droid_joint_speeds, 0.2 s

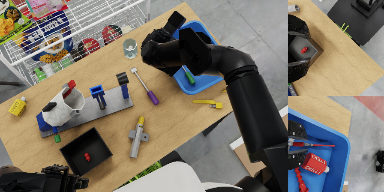R joints -93 -22 148 -64 159 -40 -48, 552 -459 53, 10 -64 -76, -99 -17 1, 21. L joints -79 56 -89 -121 -51 -64 -55, 309 161 117, 10 -11 -99, 73 68 0, 44. Camera 137 6 1077, 28 -19 -94, -57 -82 0

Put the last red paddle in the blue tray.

[-0.13, 0.00, 0.00, -0.20, -0.02, -0.12, -0.04, 0.76, 0.00, 0.00, 0.00, 0.00, 0.00, 0.00, 0.00, 0.51]
